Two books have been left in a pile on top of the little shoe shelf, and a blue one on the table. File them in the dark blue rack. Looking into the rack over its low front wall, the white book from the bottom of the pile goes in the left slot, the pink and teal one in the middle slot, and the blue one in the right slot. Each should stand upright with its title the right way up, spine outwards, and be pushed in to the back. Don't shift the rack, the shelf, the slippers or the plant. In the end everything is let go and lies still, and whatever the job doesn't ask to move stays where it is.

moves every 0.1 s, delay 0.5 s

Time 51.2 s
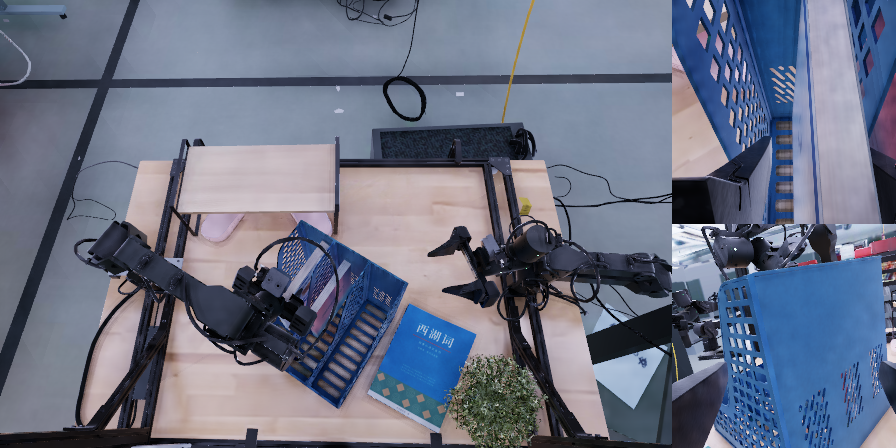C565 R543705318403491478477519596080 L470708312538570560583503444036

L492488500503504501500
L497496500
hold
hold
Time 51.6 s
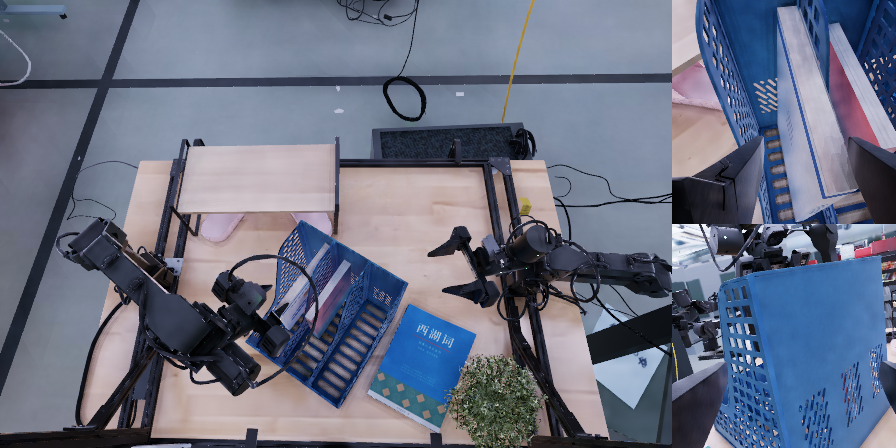C565 R543705318403491478477519596080 L464696303555562555569503428043

hold
L497498501500501500500
L488493504500504500500
L477485508500507499500
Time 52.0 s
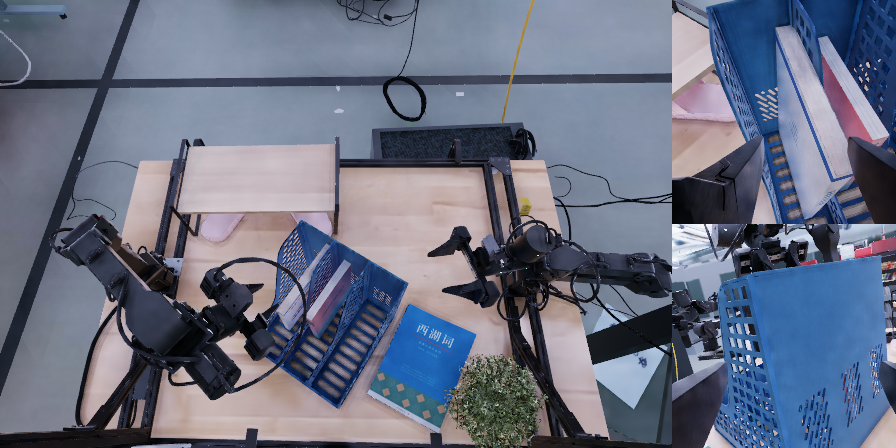C565 R543705318403491478477519596080 L462691303558560554565505424043

L468482512500509499500
L464483516499511498500
L463487518499511498500
L467491517499511498500
L474495514500508498500
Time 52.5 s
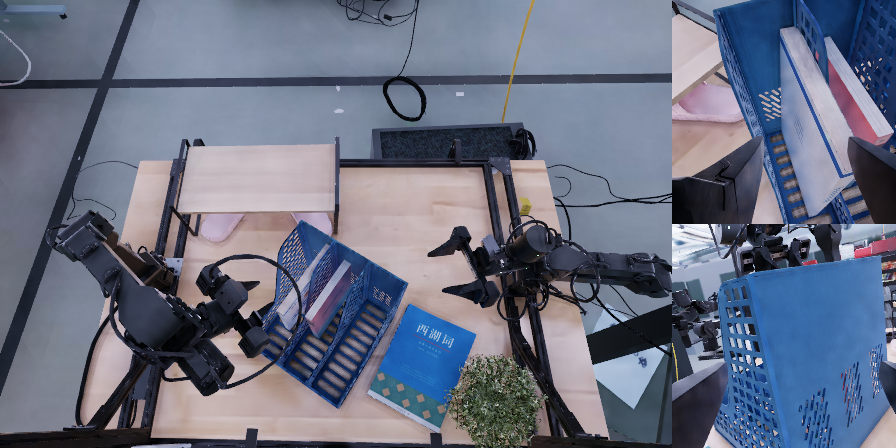C565 R543705318403491478477519596080 L458689304560560552562505422043

L484498510500505499500
L494499504
hold
hold
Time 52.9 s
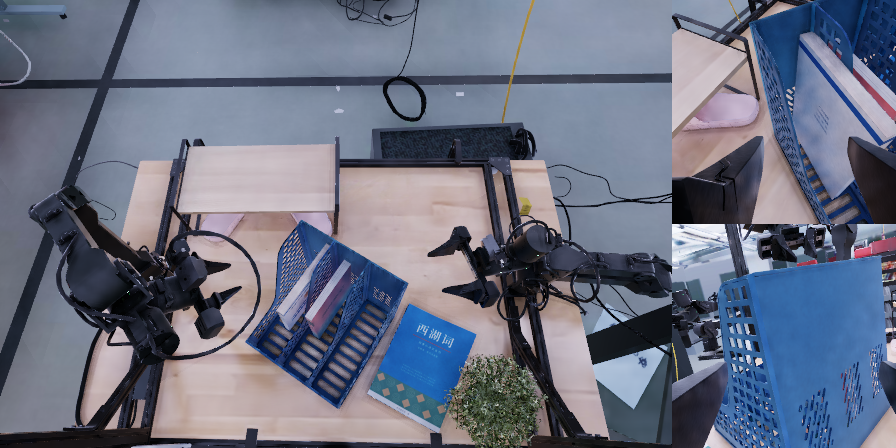C565 R543705318403491478477519596080 L445683310569559542550503414043

hold
hold
R500493493495499495460
R500487486491499491460
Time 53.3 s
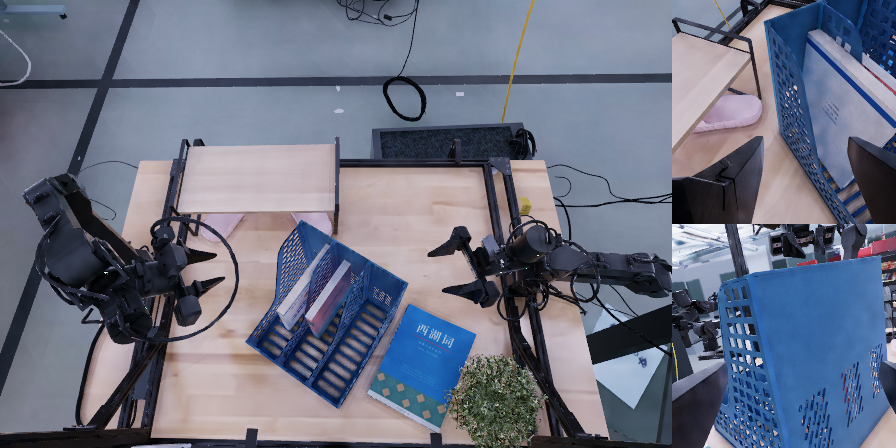C565 R543705318403491478477519596080 L439681314572559537545502411043

R501483484489499488460
R501484484489499488460
R501484483488499488464
R500483483488499488480
R500484484489499488500
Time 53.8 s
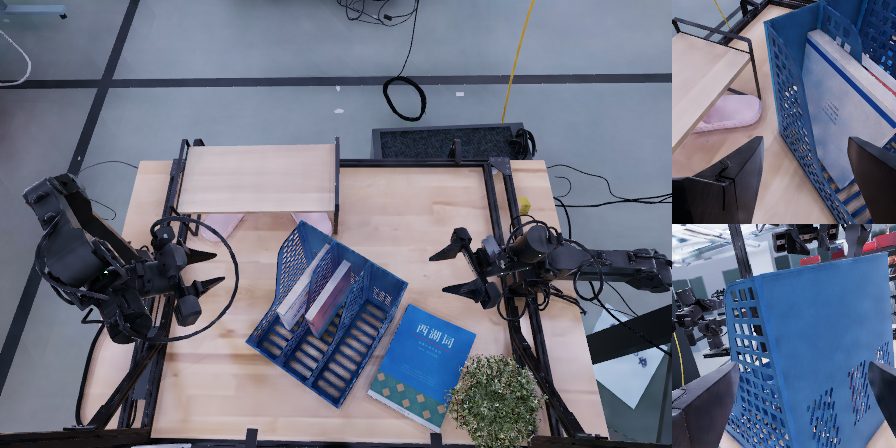C565 R543704316403494477476523594058 L439681313572559537545502411043

R500483483489499488500
R500491490493500493500
R500497497498500498500
hold
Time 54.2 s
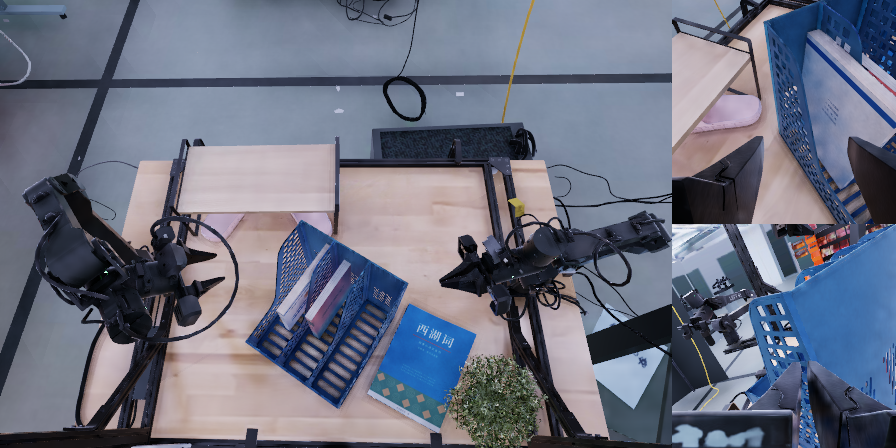C565 R543697309403507475480542589001 L439681313572559537545502411043

hold
hold
R500500499
R499500497501499498500
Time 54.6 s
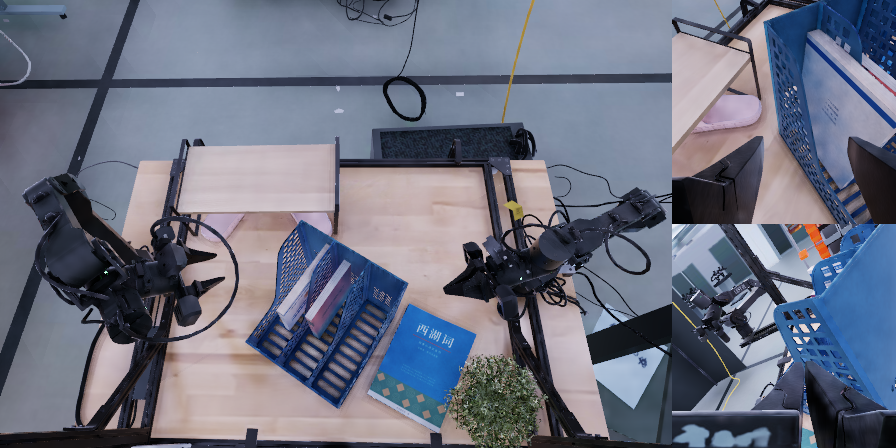C565 R543692304405515473485555582000 L439681313572559537545502411043

R497498494502498495500
R495497491503497493500
R494497487504496492500
R492498484505495490500
R490498481505494489500
